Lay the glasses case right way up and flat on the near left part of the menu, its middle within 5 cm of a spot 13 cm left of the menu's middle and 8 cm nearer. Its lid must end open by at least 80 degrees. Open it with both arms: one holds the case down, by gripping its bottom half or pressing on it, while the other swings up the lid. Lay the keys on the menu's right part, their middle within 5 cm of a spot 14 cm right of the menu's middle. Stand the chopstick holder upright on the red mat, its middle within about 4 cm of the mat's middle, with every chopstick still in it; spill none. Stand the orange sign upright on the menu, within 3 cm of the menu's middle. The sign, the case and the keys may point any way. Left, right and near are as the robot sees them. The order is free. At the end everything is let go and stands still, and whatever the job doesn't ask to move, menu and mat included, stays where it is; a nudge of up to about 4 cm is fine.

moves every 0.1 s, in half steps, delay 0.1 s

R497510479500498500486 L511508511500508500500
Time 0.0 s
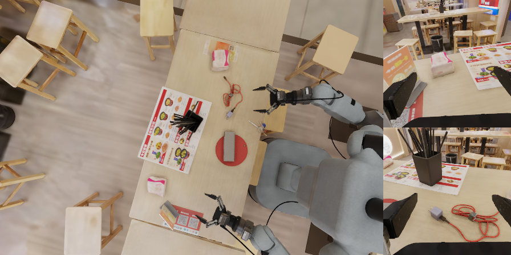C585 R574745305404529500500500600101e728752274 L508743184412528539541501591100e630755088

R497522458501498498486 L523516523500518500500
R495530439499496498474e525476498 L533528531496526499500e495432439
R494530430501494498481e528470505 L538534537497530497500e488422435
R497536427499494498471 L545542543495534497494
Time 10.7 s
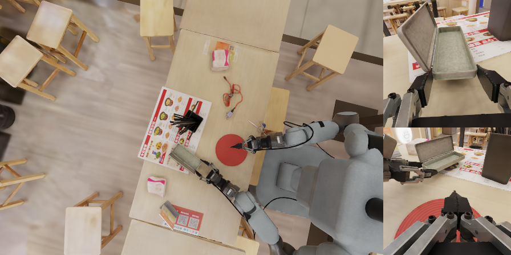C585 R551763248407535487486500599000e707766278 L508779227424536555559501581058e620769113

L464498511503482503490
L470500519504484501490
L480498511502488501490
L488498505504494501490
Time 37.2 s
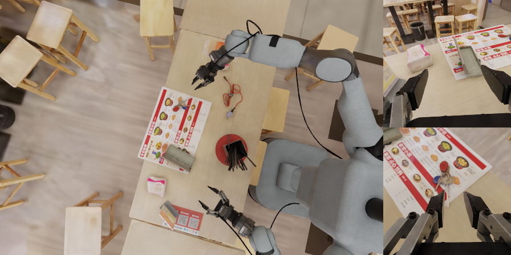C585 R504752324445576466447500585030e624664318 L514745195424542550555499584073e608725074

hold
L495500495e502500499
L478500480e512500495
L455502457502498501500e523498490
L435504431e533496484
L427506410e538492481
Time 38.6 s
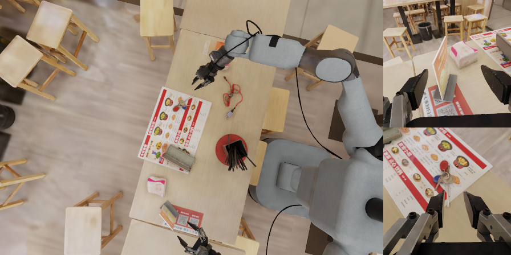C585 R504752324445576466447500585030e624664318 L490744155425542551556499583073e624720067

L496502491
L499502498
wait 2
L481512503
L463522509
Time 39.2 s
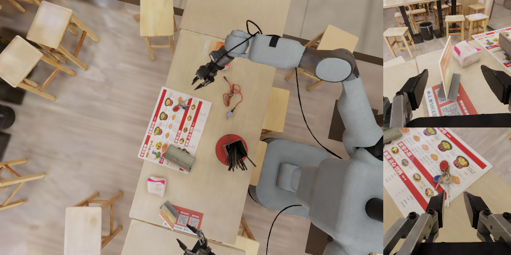C585 R504752324445576466447500585030e624664318 L489744153425542551556500583073e623720067

L450530516500498500494e454520519
L447530521500498500494e450526526
L446530525500498500488
L446530531502500499491
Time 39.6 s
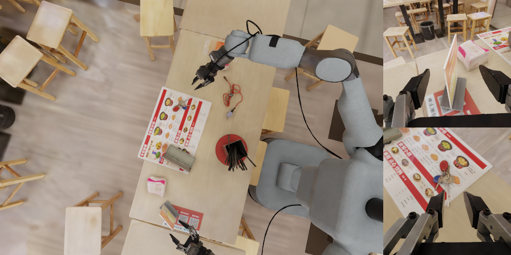C585 R504752324445576466447500585030e624664318 L479750156424542550555501584068e615725071

L453526531502500499488
L454522525500498500491e457514528
L473510516500500500460e474498512
L491504504500500500460
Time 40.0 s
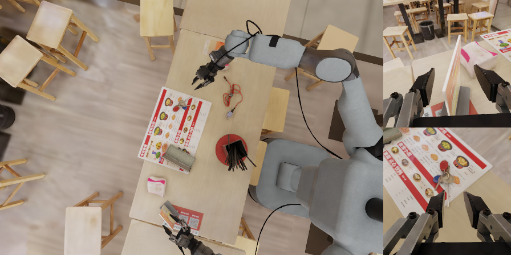C585 R504752324445576466447500585030e624664318 L470755162424542550555500584044e607731078

L498500499500500500460
L500502500500500500474
L500502500500500500488
hold
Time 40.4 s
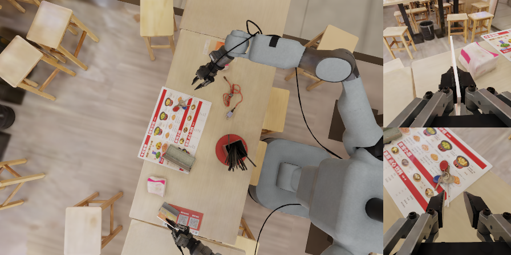C585 R504752324445576466447500585030e624664318 L470755162424542550555500584003e606731078

hold
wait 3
L500482500
L500462500
L502432515
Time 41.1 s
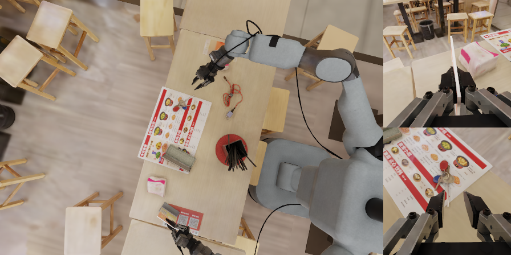C585 R504752324445576466447500585030e624664318 L470754162425543550555500584003e605730078

L500406531e476468496
L502398548e467464500
L505408551
L506428547
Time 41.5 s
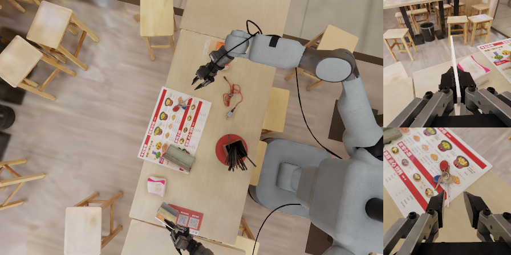C585 R504752324445576466447500585030e624664318 L470739167424543549554500584003e601726078

L504440538
L503466521e486476496
L503480511e496474491
L500494500
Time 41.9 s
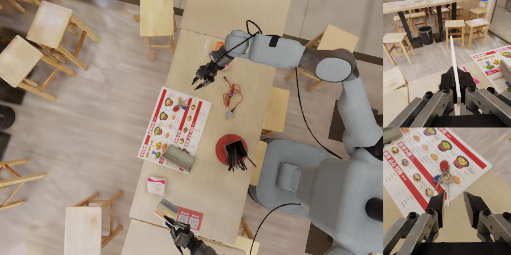C585 R504752324445576466447500585030e624664318 L471731173424543550555500584003e596724080

L501494502
L501492502
L499492502
L500494500
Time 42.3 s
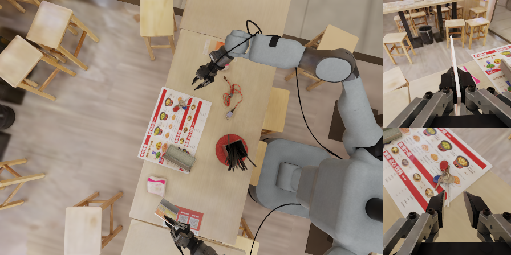C585 R504752324445576466447500585030e624664318 L471731173424543550555500584003e596723080

L500496500
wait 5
L502496525500504500498
L504492549500506500498
L505492566500508500498
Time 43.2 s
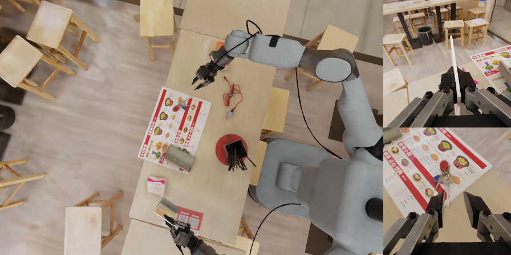C585 R504752324445576466447500585030e624664318 L471729178425542552557500582003e594723081

L504492569500508500498e464482519
L501490573500510500498e462472517
L501492568498510499498
L502494571500508500498
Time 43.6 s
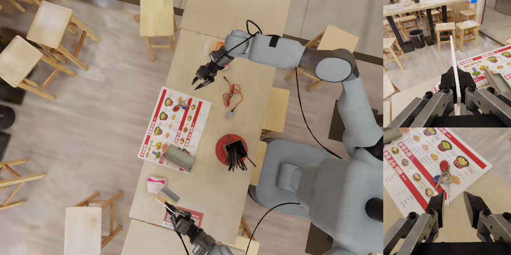C585 R504752324445576466447500585030e624664318 L472727191429542556562499579003e588722086

L504494571500508500498
L502496571498510499498e462476525
L501494568498510501498e463466523
L501498566498508501498
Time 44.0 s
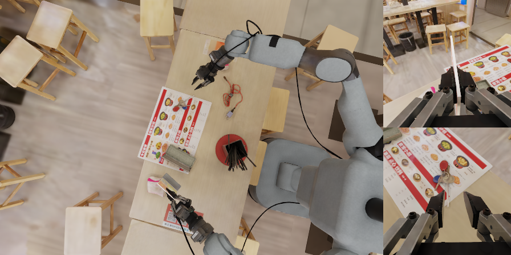C585 R504752324445576466447500585030e624664318 L473725206433542561567499574003e581721092

L501500573500508500498
L501502573498510499498e464478534
L501502568498510499498e465466530
L501502568498508501498
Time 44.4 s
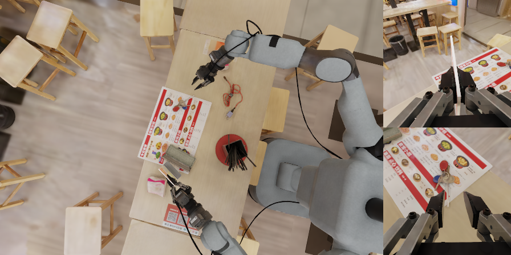C585 R504752324445576466447500585030e624664318 L474725221437542566572499569003e574718099

L504506571498508499498
L504506571500508500498
L501506568500508500498e470468535
L500512570498510499498e470460535
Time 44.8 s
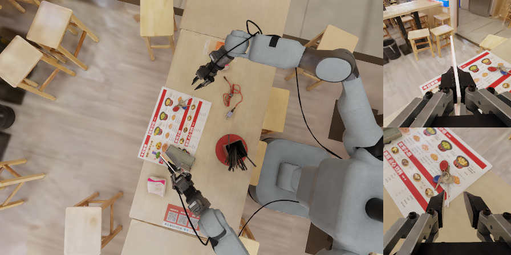C585 R504752324445576466447500585030e624664318 L475725235441542570576499565003e568716108

L499514568496510501498
L501516568498508501498
L501516568500508500498
L501520568500508500498e478474546
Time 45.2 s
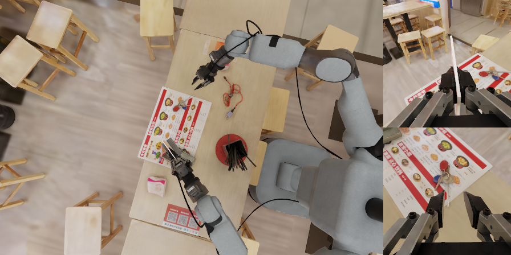C585 R504752324445576466447500585030e624664318 L477727252447542574581499558003e562711118

L499522566498508501498e478470546
L501534560496508501498
L499540558
L498556547498502499498
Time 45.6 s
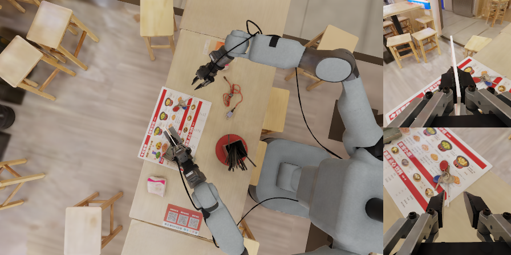C585 R504752324445576466447500585030e624664318 L477732265451542577584499554003e559709127

L500564539498504499498e495510536
L499574529e497512528
L496576522
L499574518
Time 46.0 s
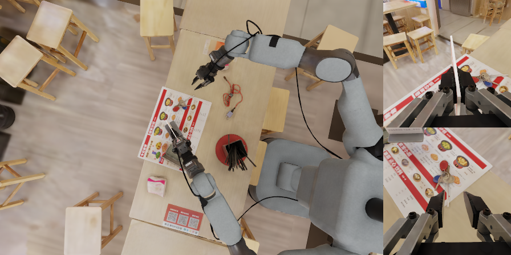C585 R504752324445576466447500585030e624664318 L477743272452541578585499552003e558711133

L500572516
L500552508
L501536502
L498518499499500502538
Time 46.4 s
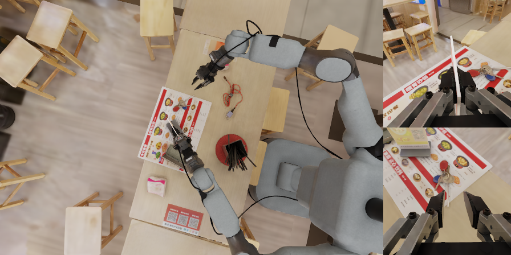C585 R504752324445576466447500585030e624664318 L477754275452542577585499553003e559716137

L500510500498500499538
L500510500498500499529
L500506500500500500511
L507486489
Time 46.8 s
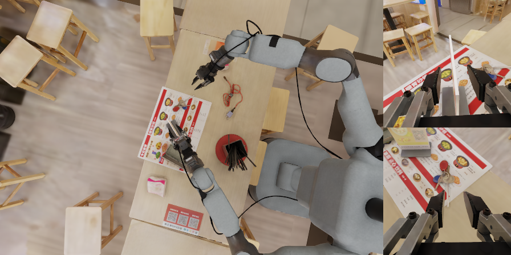C585 R504752324445576466447500585030e624664318 L477755275452542578585499553038e559716136

L514468479
L519432466
L527410460
L523418467
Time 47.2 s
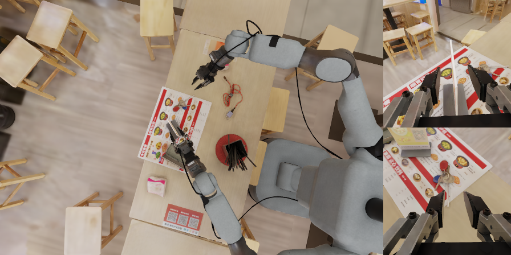C585 R504752324445576466447500585030e624664318 L480747269452543577585499553039e559713130

L521434477
L513468489
L505488497
hold
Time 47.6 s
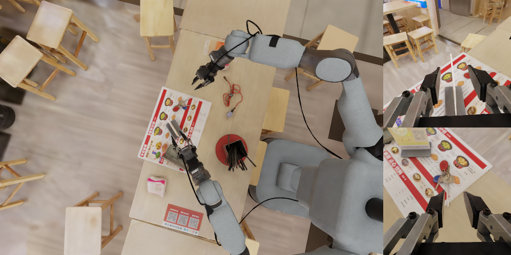C585 R504752324445576466447500585030e624664318 L483736265452542578585499552039e560710124

hold
hold
hold
hold
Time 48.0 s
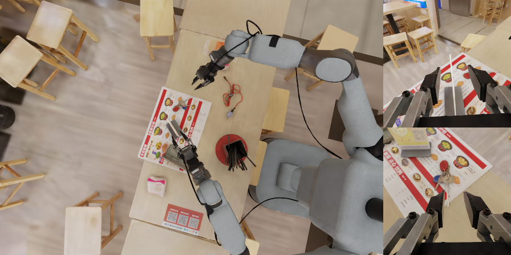C585 R504752324445576466447500585030e624664318 L484736265452542578585499552039e560710124

hold
hold
hold
hold
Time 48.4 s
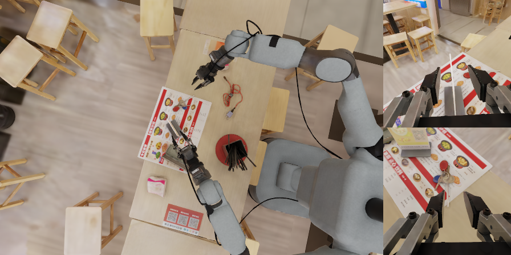C585 R504752324445576466447500585030e624664318 L484736265452542577585499552039e560710124

hold
hold
hold
hold
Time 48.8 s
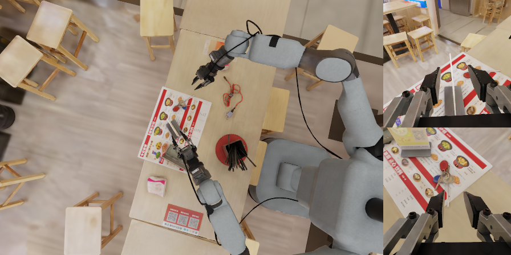C585 R504752324445576466447500585030e624664318 L484736265452542577585499553039e560710124

done
